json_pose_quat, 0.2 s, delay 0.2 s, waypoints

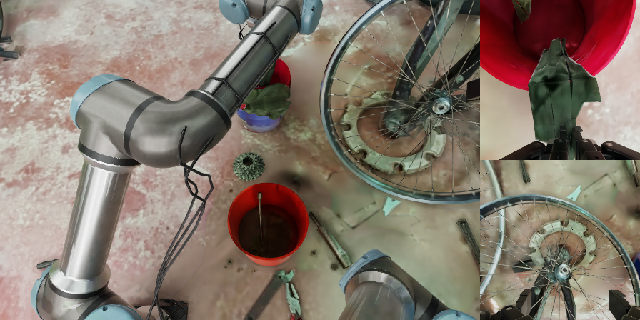R 373 -377 432, 48 -2 -88, 3 100 -1, 88. L 819 -16 207, 21 -9 -97, 51 86 3, 9. Camera 5 15 882, 49 8 -87, 2 -100 -8
{"right": {"position": [0.373, -0.377, 0.432], "rotation": [0.249, 0.014, 0.968, -0.006], "gripper": 0.088}, "left": {"position": [0.819, -0.016, 0.207], "rotation": [0.116, 0.262, 0.958, -0.017], "gripper": 0.009}}

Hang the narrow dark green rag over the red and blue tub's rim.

{"left": {"position": [0.819, -0.016, 0.200], "rotation": [0.117, 0.261, 0.958, -0.017], "gripper": 0.000}}
